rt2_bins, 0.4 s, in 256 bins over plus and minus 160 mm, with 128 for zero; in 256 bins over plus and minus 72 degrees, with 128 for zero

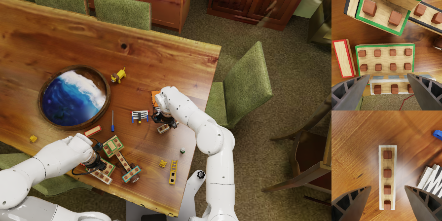R 523 -61 70, -1 0 -100, 88 47 0, 50. L 299 304 102, -1 0 -100, -54 -84 0, 58. Camera 55 -39 1285, 41 -1 -91, -4 -100 -1

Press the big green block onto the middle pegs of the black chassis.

0 128 128 128 128 128 128 101 129 133 125 128 128 129 72
